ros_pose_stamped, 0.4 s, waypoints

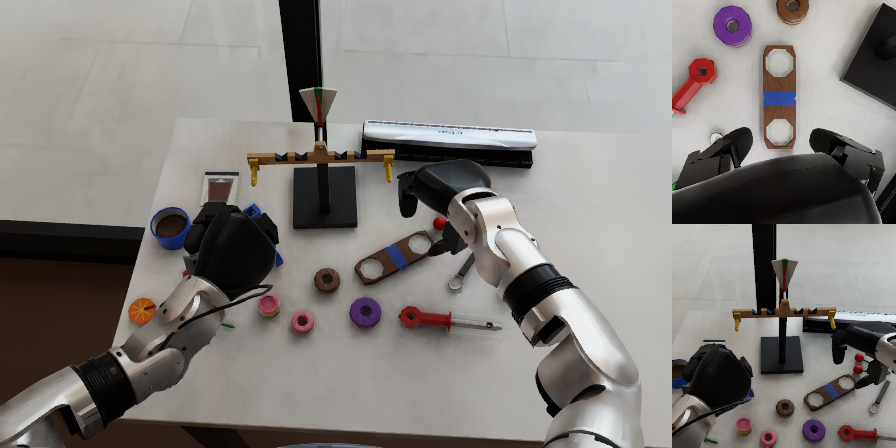R 380 -108 45, -11 24 -96, 87 49 2, 52, tips -15 46 127, -17 107 125, -48 37 56. L 347 145 72, 52 40 -75, 62 -78 2, 33, tips 23 65 122, 26 106 128, 51 42 48. Camera 0 -6 709, 50 1 -86, 1 -100 -1
right_pose: {position: {x: 0.3803, y: -0.1077, z: 0.0450}, orientation: {x: -0.501, y: -0.855, z: -0.077, w: 0.108}}
right_gripper: {position: 0.0523}
right_thumb: {thumb_x: -0.0153, thumb_y: 0.0458, thumb_z: 0.1273}
right_index: {index_x: -0.0167, index_y: 0.1068, index_z: 0.1246}
right_middle: {middle_x: -0.0480, middle_y: 0.0366, middle_z: 0.0561}
left_pose: {position: {x: 0.3468, y: 0.1452, z: 0.0715}, orientation: {x: -0.884, y: -0.310, z: -0.333, w: 0.109}}
left_gripper: {position: 0.0327}
left_thumb: {thumb_x: 0.0232, thumb_y: 0.0651, thumb_z: 0.1220}
left_index: {index_x: 0.0265, index_y: 0.1060, index_z: 0.1277}
left_middle: {middle_x: 0.0508, middle_y: 0.0424, middle_z: 0.0475}

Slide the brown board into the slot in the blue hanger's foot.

right_pose: {position: {x: 0.3755, y: -0.1032, z: 0.0175}, orientation: {x: -0.499, y: -0.857, z: -0.068, w: 0.106}}
right_gripper: {position: 0.0584}
right_thumb: {thumb_x: -0.0151, thumb_y: 0.0466, thumb_z: 0.1272}
right_index: {index_x: -0.0164, index_y: 0.1059, index_z: 0.1245}
left_pose: {position: {x: 0.3795, y: 0.1181, z: 0.0477}, orientation: {x: -0.883, y: -0.310, z: -0.333, w: 0.118}}
left_gripper: {position: 0.0294}
left_thumb: {thumb_x: 0.0236, thumb_y: 0.0640, thumb_z: 0.1222}
left_index: {index_x: 0.0266, index_y: 0.1064, index_z: 0.1278}
